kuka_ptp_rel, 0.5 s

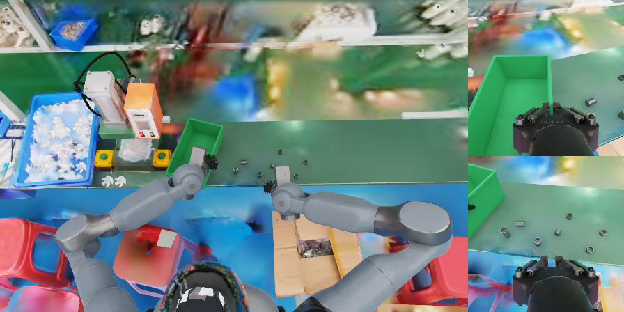R joints -140 -36 86 118 128 -10 51, 496 -186 76, 52 6 -85, 11 -99 0, 15. L joints 4 -55 41 -99 -98 35 -54, 612 41 75, 64 -20 -74, -30 -95 0, 7. Camera 23 -49 1257, 44 1 -90, -1 -100 -1

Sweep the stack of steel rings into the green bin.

R: GRIP(13.5)
L: PTP_REL {A1 -3.46, A2 0.81, A3 0.94, A4 -2.03, A5 -4.46, A6 0.04, A7 -2.68}
L: GRIP(0.0)
